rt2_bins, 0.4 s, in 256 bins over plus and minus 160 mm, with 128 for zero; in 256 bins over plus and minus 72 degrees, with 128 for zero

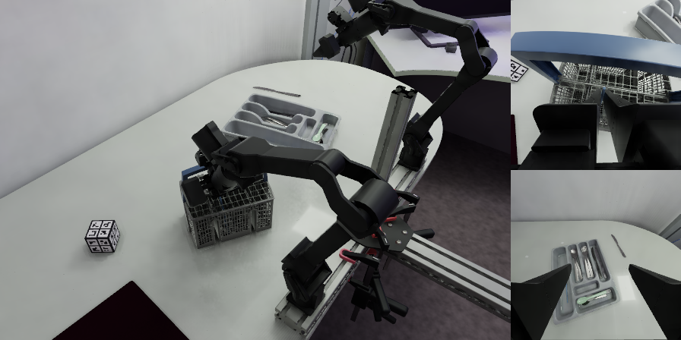R 353 -293 314, 76 1 -65, 0 -100 -1, 86. L 304 247 155, 55 -23 -80, -36 -93 2, 2. Camera -181 690 788, 48 -58 -66, -77 -64 0

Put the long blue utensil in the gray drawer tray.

0 128 128 128 128 128 128 0 125 132 145 119 121 136 255
